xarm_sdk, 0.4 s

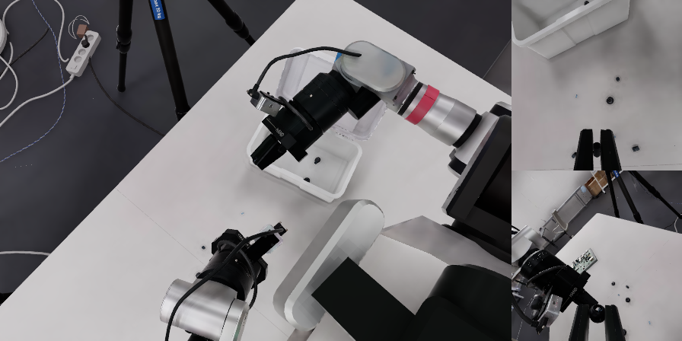R 290 -172 273, 20 93 -31, 70 -35 -61, 14. L 221 -38 142, 13 -54 -83, -96 14 -24, 6. Camera 151 19 940, 19 -24 -95, -78 -62 0
right.set_servo_cartesian([289.6, -171.8, 272.7, -116.4, -46.7, 7.7])
right.set_gripper_position(137)
left.set_servo_cartesian([220.8, -37.9, 142.0, -163.9, -29.9, -106.6])
left.set_gripper_position(57)

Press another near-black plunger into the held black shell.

right.set_servo_cartesian([289.5, -171.9, 272.5, -116.4, -46.6, 7.7])
right.set_gripper_position(0)
left.set_servo_cartesian([245.0, -67.1, 202.1, -175.1, -46.3, -78.6])
left.set_gripper_position(0)
